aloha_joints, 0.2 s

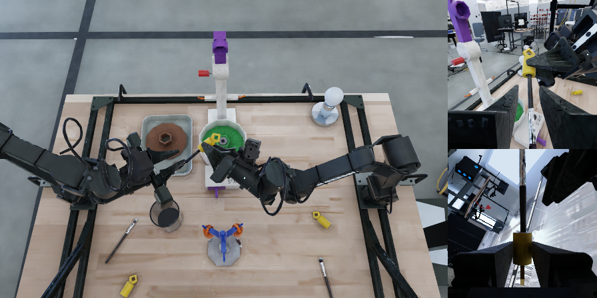R joints 9 107 65 53 45 47, 45 51 307, 60 79 15, -53 25 81, 22. L joints -22 62 49 -4 -52 -8, 11 121 312, 52 -84 -17, -85 -51 -10, 24. Camera -294 4 1020, 42 1 -91, 0 -100 -1
[-0.383, 1.085, 0.856, -0.074, -0.915, -0.136, 0.30, 0.151, 1.866, 1.139, 0.921, 0.785, 0.814, 0.27]

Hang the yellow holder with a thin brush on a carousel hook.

[-0.396, 1.078, 0.875, -0.108, -0.929, -0.144, 0.30, 0.145, 1.853, 1.134, 0.908, 0.778, 0.815, 0.00]
